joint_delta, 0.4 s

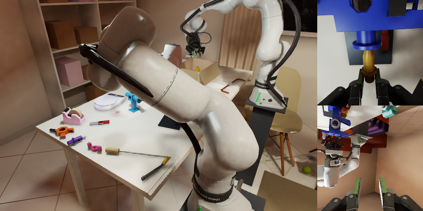R joints -21 17 16 -111 42 75 34, 424 -330 292, -57 74 -35, -76 -64 -11, 32. L joints -147 -54 99 -129 66 118 -9, 367 115 104, 2 0 -100, -97 -23 -2, 18. Camera -104 936 642, 49 -73 -48, -83 -55 -1

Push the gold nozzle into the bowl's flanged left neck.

R500500500500500500500499 L477496505521492481496482
